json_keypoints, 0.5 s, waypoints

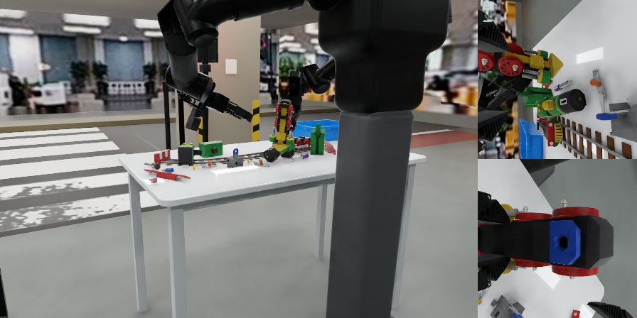R 371 44 144, -47 60 -65, 72 68 11, 36. L 389 202 191, 3 -88 -47, 100 1 4, 67. Camera -729 828 344, 86 -46 -23, -47 -88 0
{"right": {"points": [427.4, -28.1, 221.5, 351.1, 25.1, 140.7, 391.4, 63.2, 147.0]}, "left": {"points": [385.9, 307.8, 247.2, 432.8, 202.3, 192.8, 346.0, 201.3, 189.5]}}

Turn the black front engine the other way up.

{"right": {"points": [424.7, -26.1, 226.1, 363.9, 34.8, 141.8, 373.3, 50.9, 149.1]}, "left": {"points": [391.9, 317.5, 262.5, 435.3, 214.3, 201.4, 350.1, 222.2, 188.7]}}
